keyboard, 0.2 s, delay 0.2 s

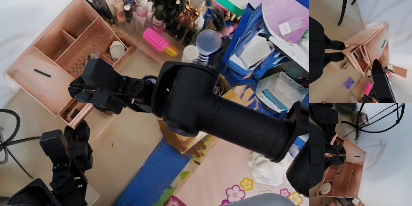R -201 876 274, -77 58 28, 34 0 94, 3. L -208 999 216, -7 60 80, 97 -15 20, 3. Camera 1023, 0 97 26, 100 0 0

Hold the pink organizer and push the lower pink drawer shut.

R> a1 r13 x1 L> d7 r3 s7
